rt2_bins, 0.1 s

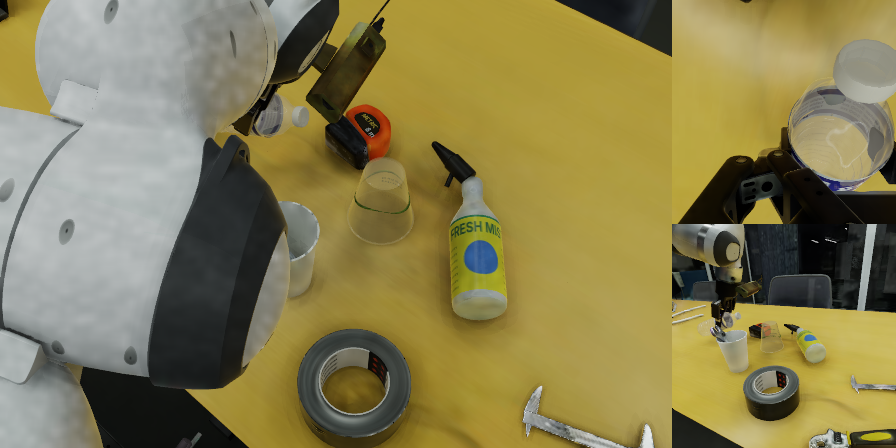R 525 358 89, -12 31 -94, -94 -33 1, 60. Camera 124 -171 796, 41 38 -83, 69 -73 0

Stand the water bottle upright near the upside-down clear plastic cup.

0 127 125 131 114 123 128 198
